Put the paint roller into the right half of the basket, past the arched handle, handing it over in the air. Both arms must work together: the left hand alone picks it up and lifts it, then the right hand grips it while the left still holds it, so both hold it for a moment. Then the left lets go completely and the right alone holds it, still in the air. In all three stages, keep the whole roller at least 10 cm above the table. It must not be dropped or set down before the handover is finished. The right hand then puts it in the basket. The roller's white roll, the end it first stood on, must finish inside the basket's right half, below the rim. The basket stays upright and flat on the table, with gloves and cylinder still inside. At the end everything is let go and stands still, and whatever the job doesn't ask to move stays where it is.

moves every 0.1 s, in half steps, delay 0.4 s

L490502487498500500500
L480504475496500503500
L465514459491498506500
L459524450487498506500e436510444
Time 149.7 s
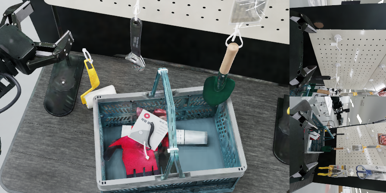C559 R547667308472499596596502528106e555656171 L461646385565491576576501435106e431653256

L467520461491498506500e438502455
L485544468484500513488
L497562472478500512488
L496550478481498509491
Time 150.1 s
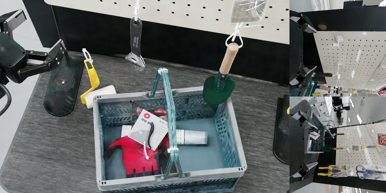C559 R547667308472499596596502528106e555656171 L455648378564496577577498436106e427655251

L506552489483498509486
L516562497482498511488e486494502
L518562499482500511491e487492508
L516566499480500511486
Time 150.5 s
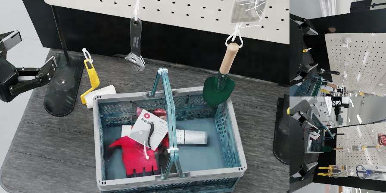C559 R547667308472499596596502528106e555656171 L452659373563512577578495437095e419655245

L517568503477498510488
L519562503479498509492
L519562503481498509486
L521566503479498509488
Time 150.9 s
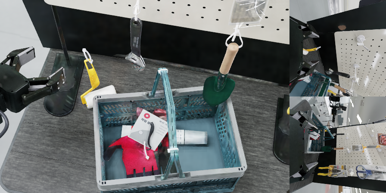C559 R547667308472499596596502528106e555656171 L455671372560527575579493439079e418654245

L521564503479498509492
L517550503485500507489
L512540502487500506490
L510536500489498506493
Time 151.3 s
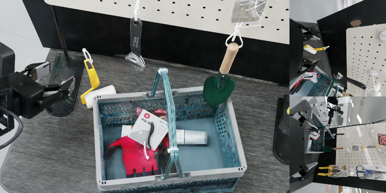C559 R547667308472499596596502528106e555656171 L458685373557542571581489442061e420653249

L511526502492498503500
L508524501492500503500e496492513
L504516501e492492511
L500512502496500503500
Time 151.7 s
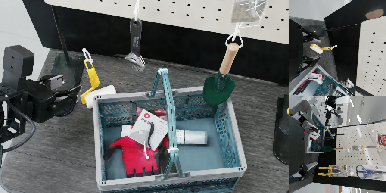C559 R547667308472499596596502528106e555656171 L461693373554552567582487444051e422652253

L502516500494500503500
L504516499
L504516501496498503500
L504516501496498503500
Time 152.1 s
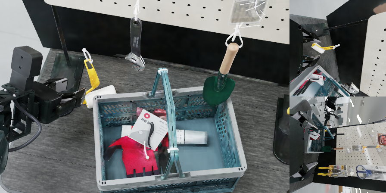C559 R547667308472499596596502528106e555656171 L462697373553555565582486444051e422652255

L504508499
L502504500
hold
hold
